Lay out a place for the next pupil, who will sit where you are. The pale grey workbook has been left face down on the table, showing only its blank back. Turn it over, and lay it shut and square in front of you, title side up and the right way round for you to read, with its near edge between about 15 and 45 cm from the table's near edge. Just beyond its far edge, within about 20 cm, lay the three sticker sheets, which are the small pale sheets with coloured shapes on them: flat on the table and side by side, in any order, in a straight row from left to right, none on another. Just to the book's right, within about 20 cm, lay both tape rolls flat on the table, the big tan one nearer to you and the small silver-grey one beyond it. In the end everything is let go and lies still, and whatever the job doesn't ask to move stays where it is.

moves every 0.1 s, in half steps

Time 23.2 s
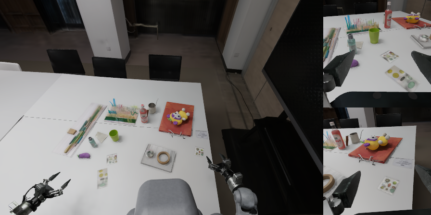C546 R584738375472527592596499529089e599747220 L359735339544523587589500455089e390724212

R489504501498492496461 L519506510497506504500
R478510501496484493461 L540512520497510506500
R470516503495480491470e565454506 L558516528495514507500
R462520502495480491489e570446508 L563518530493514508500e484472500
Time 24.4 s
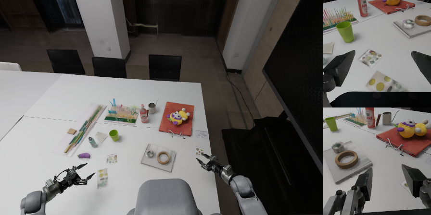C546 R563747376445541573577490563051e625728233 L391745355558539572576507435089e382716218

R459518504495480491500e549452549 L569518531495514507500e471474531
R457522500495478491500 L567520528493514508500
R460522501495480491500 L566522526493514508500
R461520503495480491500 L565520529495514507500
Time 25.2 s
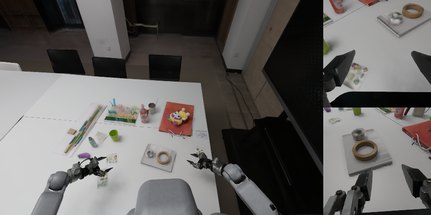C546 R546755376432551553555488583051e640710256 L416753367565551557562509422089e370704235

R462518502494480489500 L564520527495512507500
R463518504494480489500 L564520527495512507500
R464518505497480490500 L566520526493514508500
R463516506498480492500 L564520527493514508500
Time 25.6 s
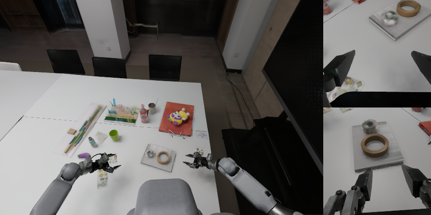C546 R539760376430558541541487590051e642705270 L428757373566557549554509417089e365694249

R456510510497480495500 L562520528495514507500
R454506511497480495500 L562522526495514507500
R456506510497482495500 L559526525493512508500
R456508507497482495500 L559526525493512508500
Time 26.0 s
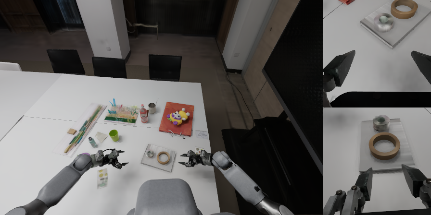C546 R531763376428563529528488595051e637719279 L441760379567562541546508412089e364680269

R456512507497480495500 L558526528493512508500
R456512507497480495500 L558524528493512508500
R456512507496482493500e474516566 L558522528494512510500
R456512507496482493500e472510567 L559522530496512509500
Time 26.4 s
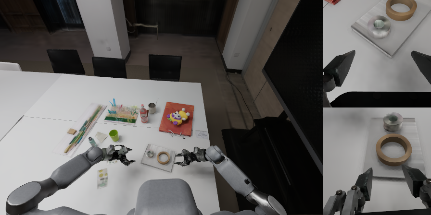C546 R523766377428567517514490599051e631725291 L453764385567567532538507408089e368671289

R458514506496480493500 L560522532495512507500
R458516506494480494500 L558522532495512507500
R458516506494480494500 L558520532495512507500
R458514506496482493500 L557520531495512507500
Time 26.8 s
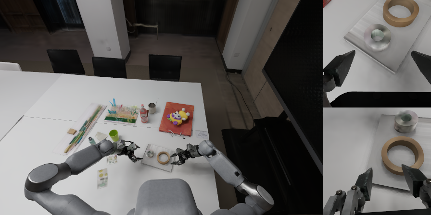C546 R515770377430571504499493600051e624728303 L465768391566572524529505404089e376667306

R473508505498490496500 L533512519497508506500
R477506503498490496500 L528512519497506504500
R480512501497488495500e482488539 L531514520496506505500
R474510502498488496500e482486539 L537512519496508505500
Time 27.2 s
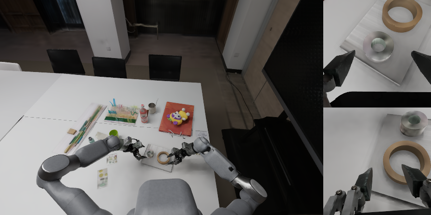C546 R510772378432573498491495600051e620728310 L472771394564575518524503403089e383666315

R486506503498492496500 L523506513
R489506501498494496500 L515510510499502503500
R490508503499494498500 L515512508499504503500
R489508501499494498500 L518510508
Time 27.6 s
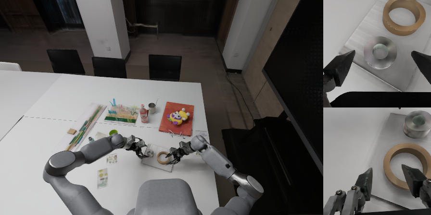C546 R508774378434575494487496599051e618726314 L476773396563576516521503402089e387666320

R494506501499494498500e497482520 L514508509498504501500
R494504501499494498500e499478519 L513508507
R497506504 L514506509499502503500
R495506503498496496500 L513508507
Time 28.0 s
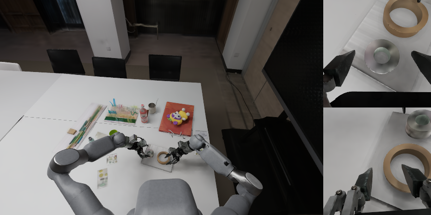C546 R507775378435576491483497599051e617724317 L478774397562577514519502402089e389667323

R494504501 L512506505498502501500
R496502502 L505504504
Re505488504
Re505488504
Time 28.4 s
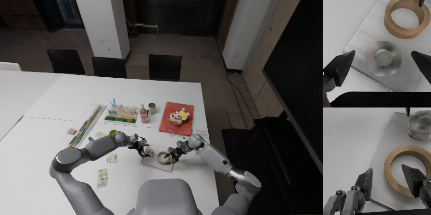C546 R506775378435576490482498598051e616724319 L479775398562577513519502402089e391667324

R504500503
hold
hold
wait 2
R495510498 L499510498
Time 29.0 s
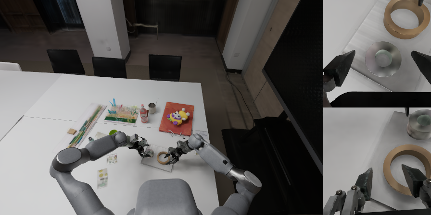C546 R506776378436576490482498598051e616723319 L479775398562577513519502402089e391667325

R488518499 L498520496
R487526498 L499528498
R489528497 L500528500
R494526497 L498524501
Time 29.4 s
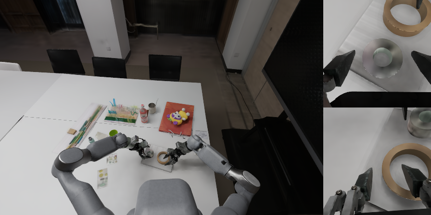C546 R504780378436576490482498598051e615724319 L480779398563577513518501402089e391669326

R494522497 L498518501
R495514496e502492504 L498512501
R496512497e502492504 L498512501
R500514500 L498514501
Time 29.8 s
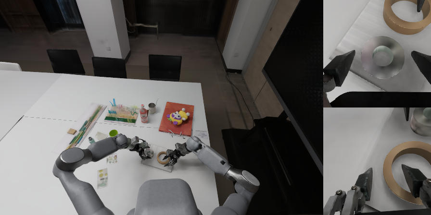C546 R504782378436576490482498598051e615724320 L480782398563577513519501402089e392671327

R500516500 L498516501
R497514499 L498514501
R496510497500498500492 L498510501501500502492
R496504497500498500492 L498504501501500502492
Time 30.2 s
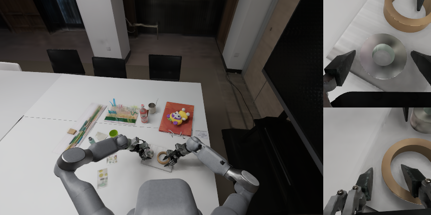C546 R504784378436576490482498598047e615724320 L480784398562577513519502402085e392672327

R498502496500500500460 L498502501500500500460
R498502496500500500460 L498502501500500500460
R499502498500500500466 L498502501500500500460
R499502498500500500485 L497502499500500500460
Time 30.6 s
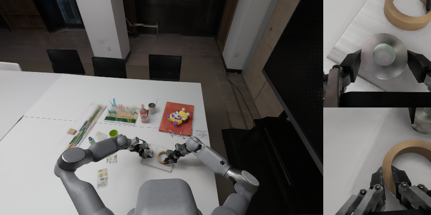C546 R503784378436576490482497598016e615724319 L480784398562577513519502402066e392672327

R499502498500500500485 L497500499500500500460
R501502497500500500485 L500500500500500500460
L500500500
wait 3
R505482493 L505480497
R510464485 L512460496
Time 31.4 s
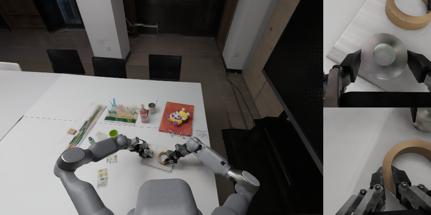C546 R504783376436576489482498598016e616724318 L480782397562577513519501402066e392671327

R517460477 L532442492500504500490
R524462473 L547438486
R523472474 L547450486502506499490
R526480468 L554466482502506499490
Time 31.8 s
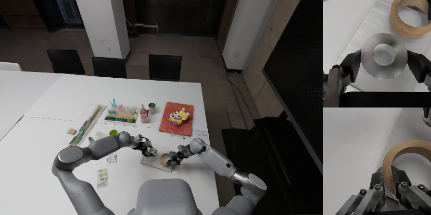C546 R509778370436576490482498598016e621721314 L487773395562578511516501401066e393666326

R530482459 L563476478499506498490
R535488454 L572482473499508498490
R535490454500500500490 L571488476502506499490
R534494453 L571494476500506500490
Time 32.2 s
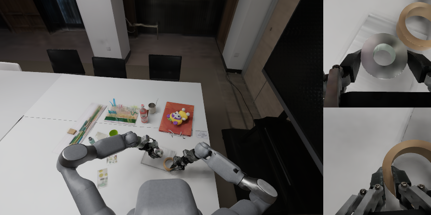C546 R516777361436576489482499598016e628717305 L500770391563577509512501401066e398665330

R535494454 L573496470499508498490
R535496452 L571498471499508498490
R536494453 L568498470499506498490
R536496453 L569498468499506498490
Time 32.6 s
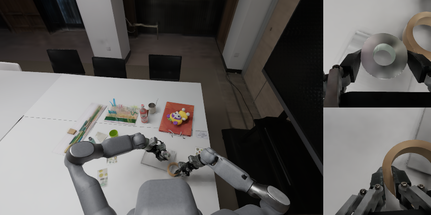C546 R523776351436576489482499598016e635712295 L513770385564577505507501400066e404665334

R536496453499500498490 L567498464499506498490
R535496452 L566498462500508500490
R535494454 L566496462500508500490
R536496453 L565496461499506498490
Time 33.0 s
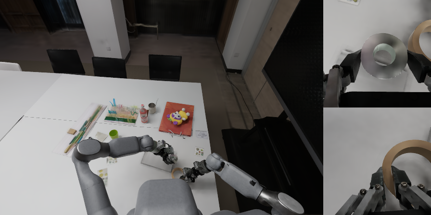C546 R530776341436576488482500598016e640704286 L526770379564577502503501400066e410666338

R536498453 L562498460499506498490
R535500452 L561506456497508499490
R535502452 L562510458497508499490
R535508452 L557524463500506500490
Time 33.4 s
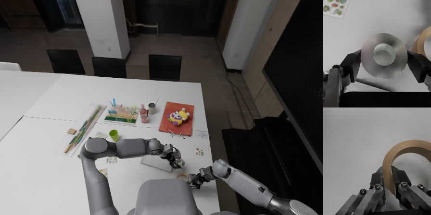C546 R537777332436576489481499598016e643693276 L538772371564577498498500400066e417668342

R535514452 L552532466500506500490
R531524456 L542546468499506498490
R528532460 L536554478499506498490e526554518
R521538471 L522554486e516556514
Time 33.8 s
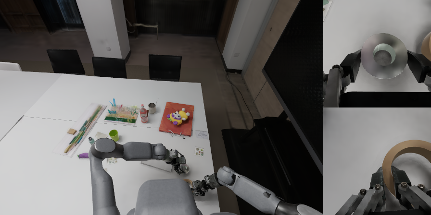C546 R543782324436576489481499598016e644685270 L546781365564577495493500400066e423675346

R514540479497500499490 L518548491498502501490
R508530489 L512534496
R504522498 L509524500
R501510502 L503512501e493526499
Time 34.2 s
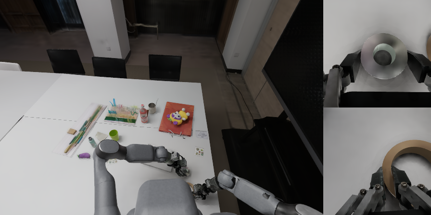C546 R544787321437576488481500598016e644685270 L548788364564577494492499400066e426681347

R497504504 L503504501e487526498
R499502503500502500521 L500500500499500498520
R499502503500502500521 L500500500499500498520
R499502503500500500518 L498500501500500500517
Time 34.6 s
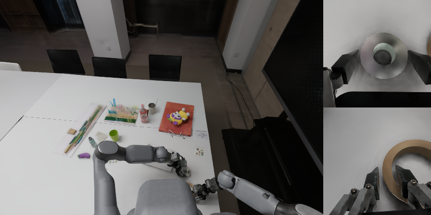C546 R544788321437576488482501598032e644685270 L548788364564576494492499400080e424684347

R498498505502500499507 L500498500500500500507
R500490504 L498490501e489508497
R502480504 L498482501e484506495
R505458504 L499458498
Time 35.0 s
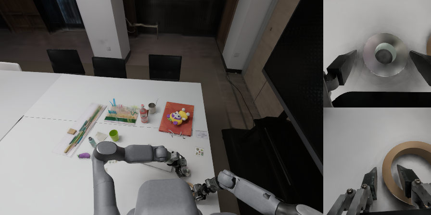C546 R545785321437577488482501598035e644684269 L547786364564577494492499400084e422684346

R507442505 L496442497
R508436507 L496434502
R507438505 L496436500
R505462504 L498462496
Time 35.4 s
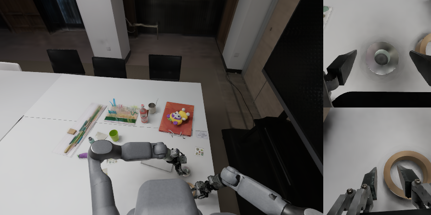C546 R546774321437577488482501598035e644678266 L546775364564577494492499400084e420679345

R503486505 L500484500
hold
hold
hold
R494498523498500505464 L490502498508498502460
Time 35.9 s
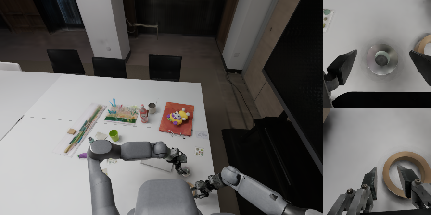C546 R546773322437576488482501598031e644679266 L546774365564577496493500400080e419678345

R490498544498500510464 L480502501517496507460
R485500565500500513475 L470502495520498508460
R483498570499500514494 L465502494520500508460
R483498575499500512500 L459506495519498510460e484466488
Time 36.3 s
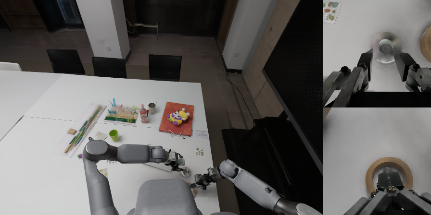C546 R543773333431571486481501598000e644689273 L540775365560580508495514401026e415674343

R484498576499500512500 L460504497521498509467e489460488
R484498576498500510500 L460504497520498508483
R484498576500500509500 L459506495520498508500
R481498576500500509500 L459506495518498508500
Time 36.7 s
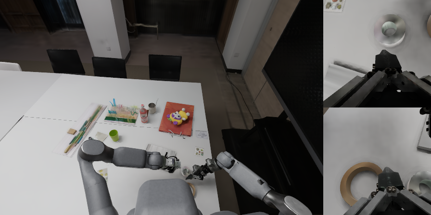C546 R540773346426566485480501598000e641701283 L531776366555581521496528404000e412669340

R481498576499500507500 L460504494518498508500e500462491
R480498577499502507500 L461502498520498508500e507456492
R479498575501502506500e470556550 L459504495521500509500
R477500571500500504500e466552552 L460506494521498509500
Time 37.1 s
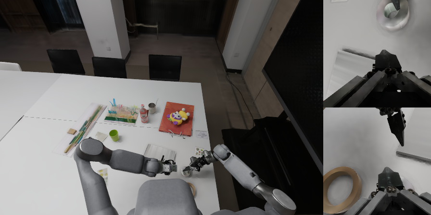C546 R536773360424563484480501598000e636711293 L523776367549580535496542409000e412663339

R471498570499500507500 L460506494518498508500
R469498569 L460506494518498508500e517466498
R469500569 L458504498520498508500e527460499
R465498566 L459504495521500509500
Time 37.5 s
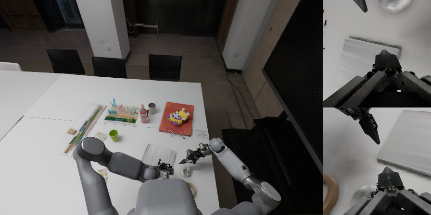C546 R530773373422561484480500598000e629718304 L515777367544576547496554416000e415659338

R461498564499500503500 L459508495519498510500
R460500562 L462508493518498508500e529486507
R460502562e459498563 L462508493518498508500e537482510
R458500561502498499500e459490563 L459506495519498510500
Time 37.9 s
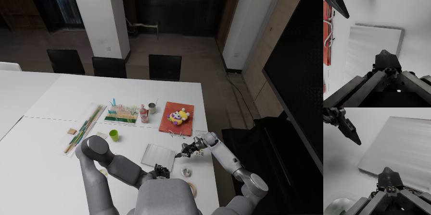C546 R523773385422560484480501598000e620721316 L507777368538571559494566425000e419657340

R460500562 L459506495518498508500
R460500560501498497500 L460510494518498508500e531508515
R460502560 L460510494518498508500e541508517
R458500561500500496500 L460510494518498508500
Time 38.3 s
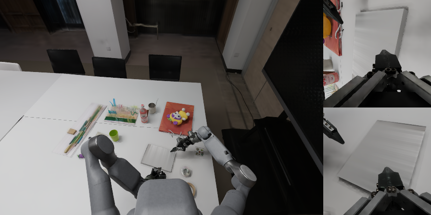C546 R515773397423561483479500598000e610720327 L499778369533563570491576435000e424660342

R460500560502500495500e446476556 L457512496518496508500
R458500561502500495500e444470557 L460514492518498508500e528534519
R464506560502500492500 L462512493516498509500e530534518
R477504537 L477510494510498506500
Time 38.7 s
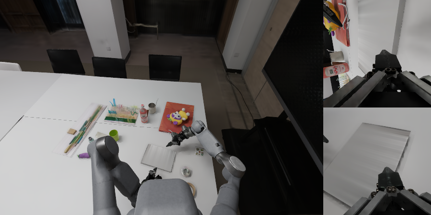C546 R507773408425564484479500598000e599716337 L491779368528556578488583445000e427666345

R478506532502500495500 L482510496509498504500
R482512534 L483508498512498505500
R474510532500498496500 L483512498510498506500
R484508522e471476522 L490510498506500503500e513518507
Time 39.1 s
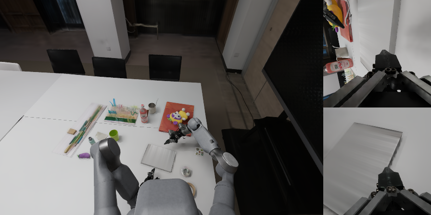C546 R503775413427566483478501598000e591714342 L487780368525551582486586451000e428673347

R491512516501500497500e482476517 L496506500e514504504
R499522514503500494500
R496520509
R493514508
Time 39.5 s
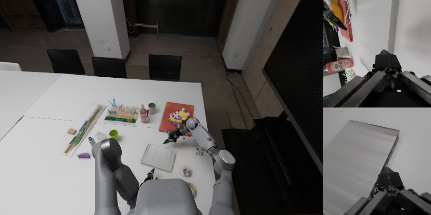C546 R502777416428568484478500598000e588712344 L487781368525550583486586452000e429673347

R494514510501500497500
R496514509
R493512508501500497500e485486510
R497510506e490484507
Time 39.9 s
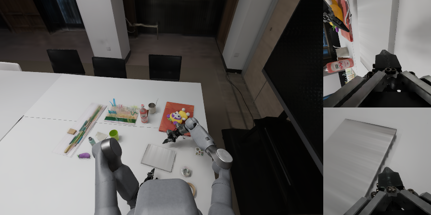C546 R501780417429568484479500598000e585711345 L487781368525550583486587452000e429674347

R502508504
R501504502
hold
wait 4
R499504498 L501506502498506496500
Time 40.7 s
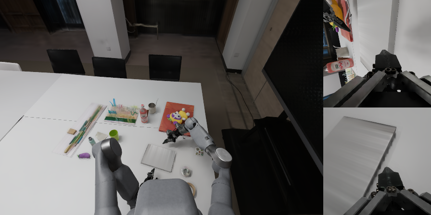C546 R501780418430569485479500598000e585710346 L488781368526550582486586452000e429673347

R498506496 L501512502496512493500
R498510496 L494512506498514492500
R497510495 L492510506499512494500e467494488
R497512495 L490512507498508496500e459500488
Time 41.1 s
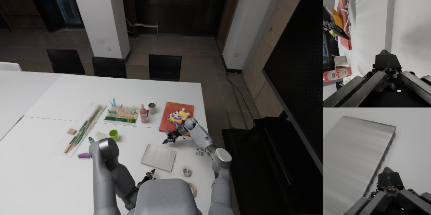C546 R501781418429569485479500598000e584710346 L488783368537550578486586452000e426671346

R497514495e497494504 L491514509498508496500
R497516495e496492505 L497514506498510496500
R502518495 L493514508500508496500e473504492
R501514497 L495514507500510496500e465508489
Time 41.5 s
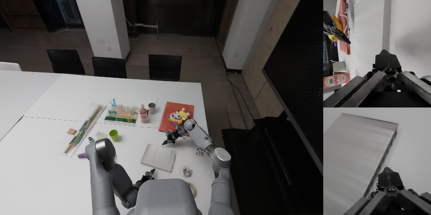C546 R500784417429569485479500598000e584710346 L488786369545549575486587452000e422671345

R498510496 L491514505498506496500
R497514495 L494510506498508496500
R497516495 L500508504498512492500
R496518493 L495508507498514492500e474494489
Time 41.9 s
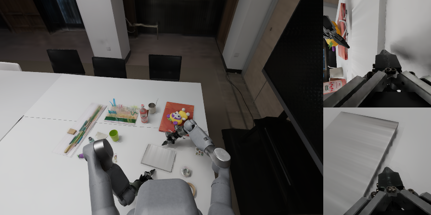C546 R499785416429569485479500598000e584711346 L489788369553548570487586451000e420671344

R497516495 L492508506499512494500e471498488
R497516495 L491508509
R497514495e495494503 L496510505
R500512496e496492505 L500512500
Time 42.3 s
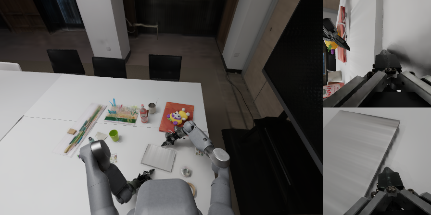C546 R499788416429569485479500598000e583711346 L487790370556547568487586451000e417672343

R505508497 L502510499
L501508502
L501508502e487512498
L501512502e486514496
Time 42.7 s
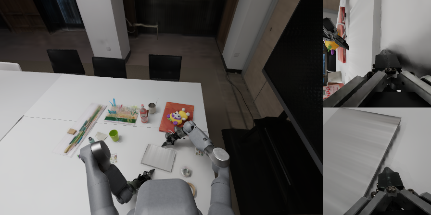C546 R499788416430569484478500598000e583710346 L488791371557546568487587452000e416674343

L499516498
L500500500500500500500
L500500500
hold
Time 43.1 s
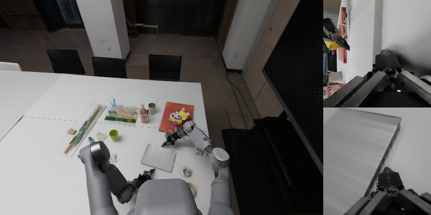C546 R499788416430569484478500598000e583710346 L488791371557545569487587453000e415674343

hold
hold
R499504494 L499502503
R497508486 L497502506497500504500
R497508481 L499502512
